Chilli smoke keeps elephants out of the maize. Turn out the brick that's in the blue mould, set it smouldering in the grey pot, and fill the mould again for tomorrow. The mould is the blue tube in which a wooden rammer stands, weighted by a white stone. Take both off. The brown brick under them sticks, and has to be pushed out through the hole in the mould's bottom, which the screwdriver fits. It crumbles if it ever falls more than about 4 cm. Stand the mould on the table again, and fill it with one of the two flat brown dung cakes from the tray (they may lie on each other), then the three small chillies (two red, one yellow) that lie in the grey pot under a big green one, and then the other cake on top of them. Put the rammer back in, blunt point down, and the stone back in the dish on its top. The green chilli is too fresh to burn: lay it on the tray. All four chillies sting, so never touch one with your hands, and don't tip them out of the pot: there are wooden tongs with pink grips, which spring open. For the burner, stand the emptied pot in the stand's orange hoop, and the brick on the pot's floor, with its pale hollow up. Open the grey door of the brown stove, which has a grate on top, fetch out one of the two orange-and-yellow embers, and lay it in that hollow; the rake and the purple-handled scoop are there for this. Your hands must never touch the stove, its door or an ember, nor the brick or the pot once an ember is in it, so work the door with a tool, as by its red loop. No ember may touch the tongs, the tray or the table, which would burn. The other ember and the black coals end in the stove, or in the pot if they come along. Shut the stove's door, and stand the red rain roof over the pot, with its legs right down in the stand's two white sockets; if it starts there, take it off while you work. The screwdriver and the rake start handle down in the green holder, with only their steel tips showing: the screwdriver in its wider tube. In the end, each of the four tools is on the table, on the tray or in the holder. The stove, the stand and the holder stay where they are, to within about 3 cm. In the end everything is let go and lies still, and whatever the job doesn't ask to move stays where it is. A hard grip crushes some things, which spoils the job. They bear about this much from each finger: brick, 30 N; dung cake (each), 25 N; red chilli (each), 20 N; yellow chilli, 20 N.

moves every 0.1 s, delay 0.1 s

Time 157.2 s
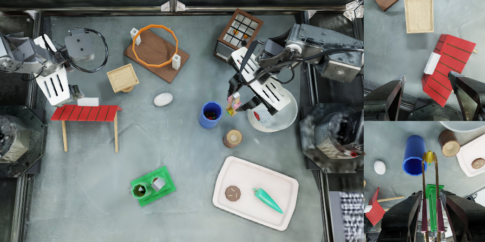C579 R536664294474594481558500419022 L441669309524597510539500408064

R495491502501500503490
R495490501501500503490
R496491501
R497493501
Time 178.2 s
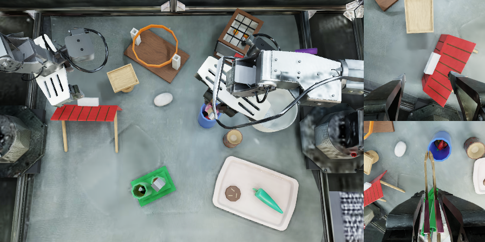C579 R521654291477597509581524446016 L441669309524597510539500408064

R485493491525479498490
R484493490526479498490
R484493490526479498490
R484493489526479499490
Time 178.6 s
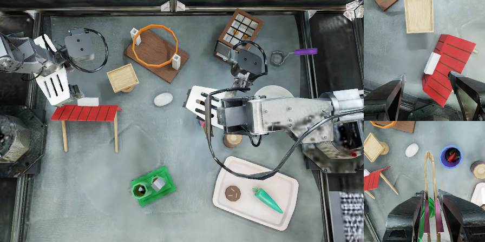C579 R517654287476592531592532477016 L441669309524597510539500408064

R483492489525479499490
R484493490525479499490
R484495490526479498490
R486496490526479498490
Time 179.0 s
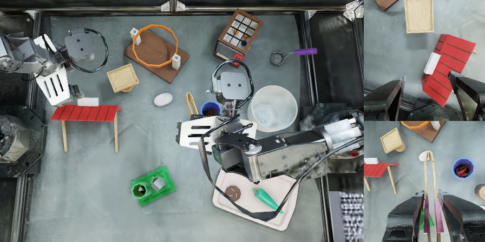C579 R512653282467580550594532511016 L441669309524597510539500408064

R487498490526479497490
R488500490525479498490
R488503491525480498490
R490515493522482499490
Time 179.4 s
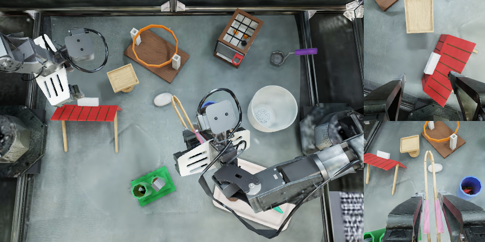C579 R508654278454563563587519545016 L441669309524597510539500408064

R491526494519485499490
R493542495514488499490
R496554497510491499490
R497562498508493500490
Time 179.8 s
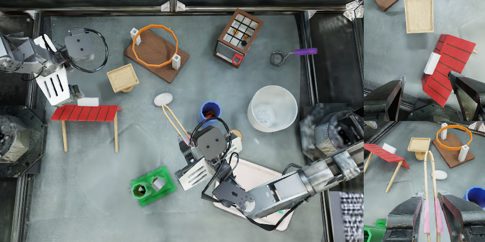C579 R506666277447553566581508559016 L441669309524597510539500408064

R498565498507494500490
R498564497507493499490
R498561497507493499490
R498551498505495500490
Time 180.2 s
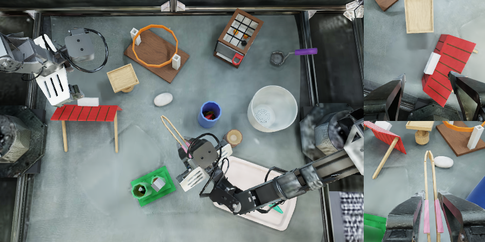C579 R505690277443549566577503564016 L441669309524597510539500408064

R499543498504496500490
R499530498503497500490
R500522498
R499514498
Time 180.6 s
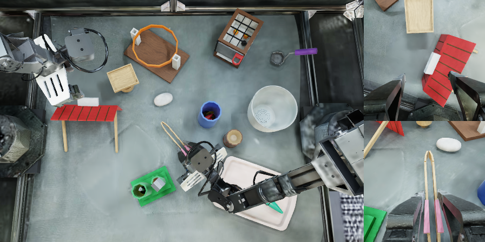C579 R505706277442546567575500566016 L441669309524597510539500408064

R499510498
R499504497
R499500498
R499499498
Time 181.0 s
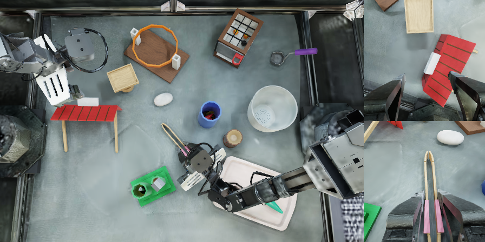C579 R505709277441546567575499566016 L441669309524597510539500408064

R499498498
R499498497
R499498497
R500498498
R500498498
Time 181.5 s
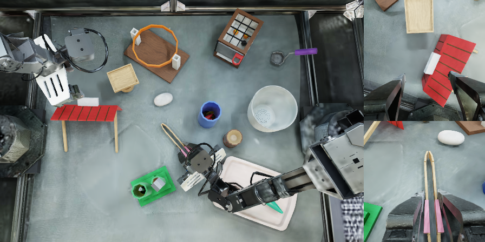C579 R505709276441546566575500567016 L441669309524597510539500408064

hold
hold
hold
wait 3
R500499500500500501539
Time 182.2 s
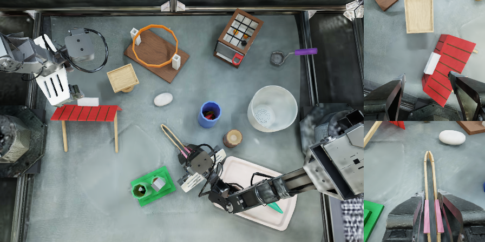C579 R505709276440546566574500567016 L441669309524597510539500408064

R500499500500500501539
R500500500500500500530
R500500500500500500509
hold
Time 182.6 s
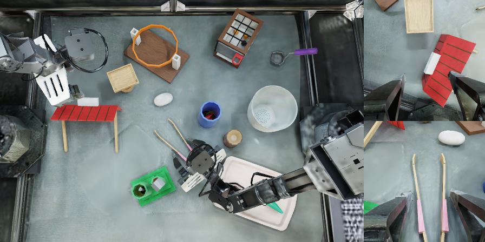C579 R505709276440545566574500567053 L441669309524597510539500408064

hold
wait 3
R500489499499499499500
R501479499
R504476495499495497505
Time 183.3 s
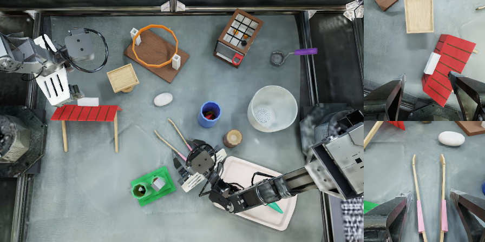C579 R505706276440546566574500568053 L441669309524597510539500408064

R508479492498492494505
R514487485497486490500
R518493480497481486500
R521498476497477484500
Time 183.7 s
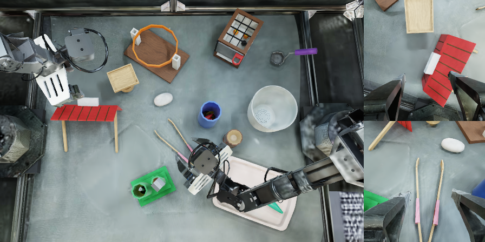C579 R509701272437554555562492578057 L441669309524597510539500408064

R522500475496476483500
R524501474496476482500
R525502475496476482500
R524502474495476482500
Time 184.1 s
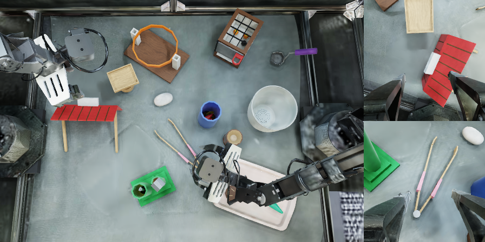C579 R517700265436567537536484592057 L441669309524597510539500408064

R525502474495476481500
R524502475495477482500
R524502476494479482500
R524503476494480482500
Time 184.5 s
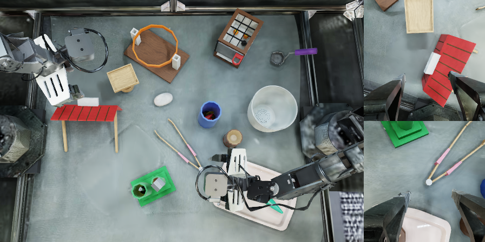C579 R526700256445582516499480598057 L441669309524597510539500408064

R523501476493480482500
R522500475493480482500
R519498474493481482500
R518497473493481482500
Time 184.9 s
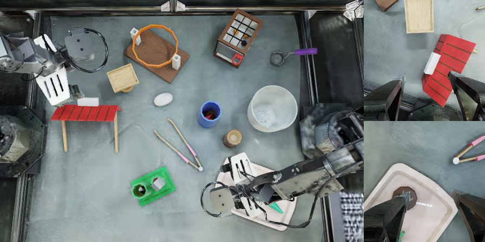C579 R537702249465594500465487593057 L441669309524597510539500408064

R518496472493480483500
R509498481495489489500
R500500490497497495500
R494500495
